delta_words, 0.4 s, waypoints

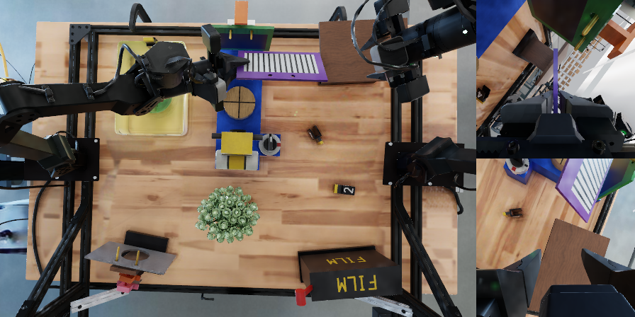R 255 515 212, -33 94 8, -36 -21 91, 48. L 5 566 228, 91 27 33, 2 -80 60, 5. Camera 737, -2 100 3, 100 2 0

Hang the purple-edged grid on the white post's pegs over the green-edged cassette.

R left 23 up 1 away 7 tipaway 2 ccw 5 tipleft 1 open 1 L left 17 down 2 away 4 tipnear 6 close 5
